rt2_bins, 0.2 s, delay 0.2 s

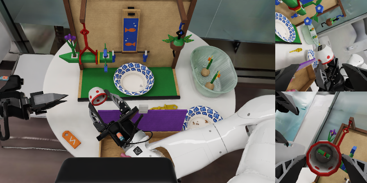R 354 56 249, 79 58 20, 46 -78 44, 51. L 348 158 264, 30 -93 -19, -31 -29 91, 70. Camera 3 -3 847, 53 -8 -84, -6 -100 6

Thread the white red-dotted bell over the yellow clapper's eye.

0 124 129 129 130 120 129 222 126 122 128 123 135 126 0
